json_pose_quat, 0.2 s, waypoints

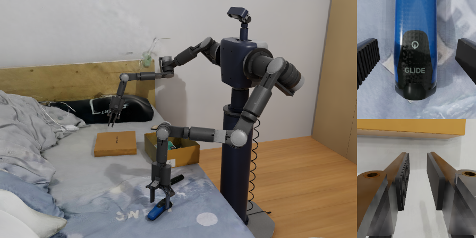R 674 -548 82, 37 13 -92, 92 -19 34, 18. L 618 418 41, 8 5 -100, 60 -80 0, 73. Camera 982 1679 926, -32 -88 -34, -94 34 0
{"right": {"position": [0.674, -0.548, 0.082], "rotation": [0.072, 0.748, 0.633, 0.185], "gripper": 0.018}, "left": {"position": [0.618, 0.418, 0.041], "rotation": [0.013, -0.948, -0.316, -0.045], "gripper": 0.073}}

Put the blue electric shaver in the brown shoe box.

{"right": {"gripper": 0.019}, "left": {"position": [0.619, 0.419, 0.022], "rotation": [0.012, -0.948, -0.315, -0.046], "gripper": 0.067}}
